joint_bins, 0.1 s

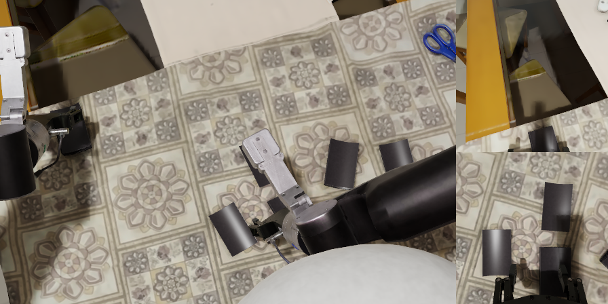R joints 89 37 -121 -126 134 -1 -65, 310 -67 52, 37 10 -92, 28 -96 1, 59. L joints -74 55 91 -94 -110 33 36, 541 251 99, 56 -8 -82, -14 -99 0, 69. Camera 110 61 1080, 30 -7 -95, -23 -97 0

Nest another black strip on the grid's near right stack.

127 121 131 132 134 127 126 219 128 128 128 128 128 128 128 253
